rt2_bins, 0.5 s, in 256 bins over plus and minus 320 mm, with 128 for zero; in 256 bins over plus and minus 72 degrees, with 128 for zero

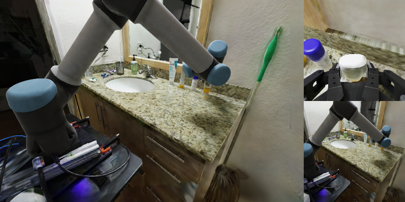R 789 -249 88, 67 24 -71, 34 -94 0, 42. Camera -20 -508 328, 66 60 -45, 68 -73 2

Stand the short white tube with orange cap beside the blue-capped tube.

0 128 128 128 128 128 128 52
